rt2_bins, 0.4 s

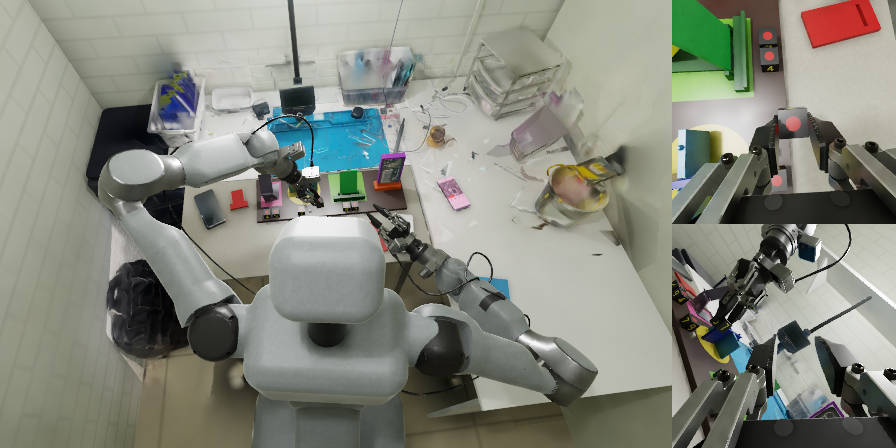R 419 -108 175, 60 76 22, 29 -47 83, 36. L 494 58 95, 0 -48 -88, -98 -16 9, 23. Camera -187 -14 1140, 50 1 -87, 4 -100 1

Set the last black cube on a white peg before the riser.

0 128 128 127 127 128 128 161 136 152 96 171 119 125 255
